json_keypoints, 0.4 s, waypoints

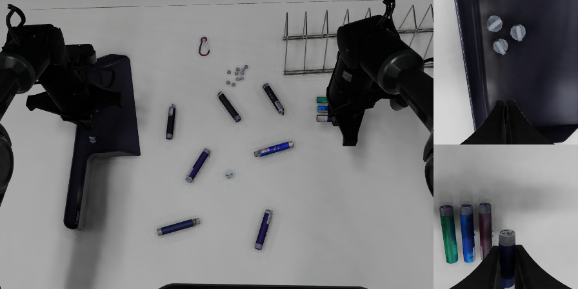R 419 -156 54, 1 2 -100, -100 0 -1, 12. L 417 293 44, -5 -3 -100, 0 -100 3, 2. Camera 0 -18 863, 41 8 -91, 3 -100 -8
{"right": {"points": [417.2, -158.3, 173.8, 434.5, -156.5, 54.1, 402.9, -156.4, 53.7]}, "left": {"points": [422.3, 295.9, 164.3, 416.8, 281.4, 44.8, 416.7, 303.6, 44.2]}}

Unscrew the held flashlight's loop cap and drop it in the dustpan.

{"right": {"points": [420.2, -168.8, 144.0, 427.5, -172.7, 23.9, 407.5, -172.4, 24.3]}, "left": {"points": [424.8, 297.8, 145.4, 421.8, 287.0, 25.5, 422.0, 307.0, 25.3]}}
